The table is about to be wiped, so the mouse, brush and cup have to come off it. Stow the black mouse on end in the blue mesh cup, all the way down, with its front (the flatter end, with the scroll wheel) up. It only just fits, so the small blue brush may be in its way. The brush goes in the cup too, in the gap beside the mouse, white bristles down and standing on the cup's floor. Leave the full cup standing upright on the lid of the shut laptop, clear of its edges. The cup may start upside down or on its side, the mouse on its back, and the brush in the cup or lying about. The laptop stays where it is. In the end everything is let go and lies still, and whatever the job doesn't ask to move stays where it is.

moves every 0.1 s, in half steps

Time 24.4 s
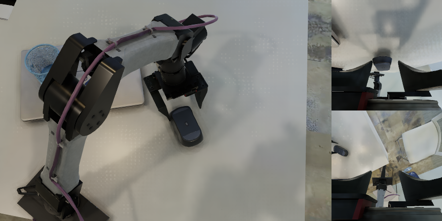C568 R583627250529587539579501439087 L511698328513598483592495540084

L490526481493500505500
L490520481495500504500
L490514482
L490512482495500504500
L490512482
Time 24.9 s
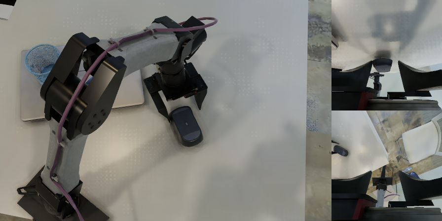C568 R583627250529587539579501439087 L511700328512598482592496540084

L490512482
L492508486497500503460
L497504493498500501460
L499500498500500500460
L499500498500500500460
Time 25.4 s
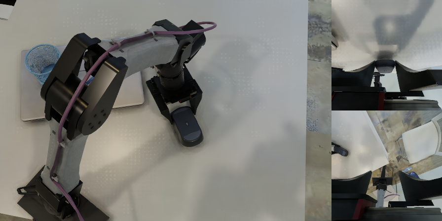C568 R583627250529587539579501439087 L510701326511597481592498540063

L497500499500500500460
L497500499500500500460
L496474500
L494450502503500503490
L481410512510498504490
